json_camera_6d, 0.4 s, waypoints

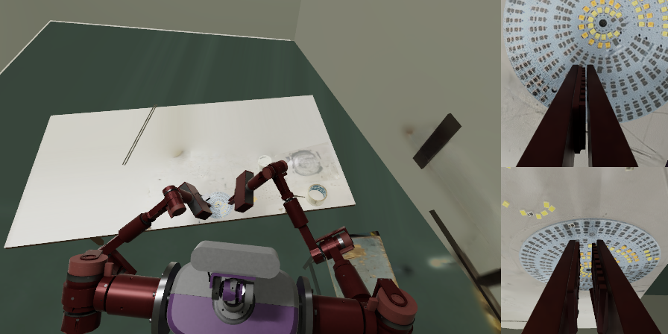R -89 159 1266, -53 46 71, -2 83 -56, 7. L -196 179 1265, 33 31 89, 56 69 -45, 0. Camera 1171, 3 -56 -83
{"right": {"position": [-0.089, 0.159, 1.266], "rotation": [0.846, 0.311, 0.433, -0.019, 0.829, -0.559], "gripper": 0.007}, "left": {"position": [-0.196, 0.179, 1.265], "rotation": [0.756, -0.652, -0.056, 0.565, 0.693, -0.448], "gripper": 0.000}}

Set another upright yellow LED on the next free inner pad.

{"right": {"position": [-0.059, 0.132, 1.295], "rotation": [0.838, 0.398, 0.374, -0.141, 0.819, -0.557], "gripper": 0.006}, "left": {"position": [-0.195, 0.179, 1.265], "rotation": [0.756, -0.652, -0.058, 0.564, 0.694, -0.449], "gripper": 0.000}}
